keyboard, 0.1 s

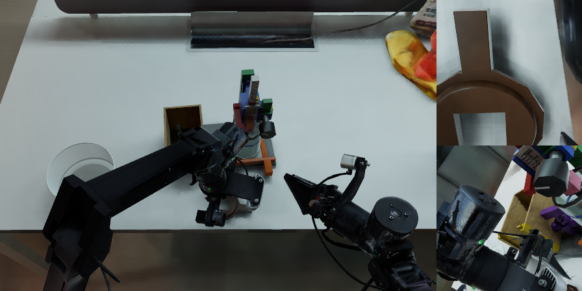R 135 646 311, -70 14 70, 50 80 34, 30. L 3 822 344, 17 99 -3, -19 0 -98, 84. Camera 852, 0 86 51, 100 0 0

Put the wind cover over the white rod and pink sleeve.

L> d1 f2 x1
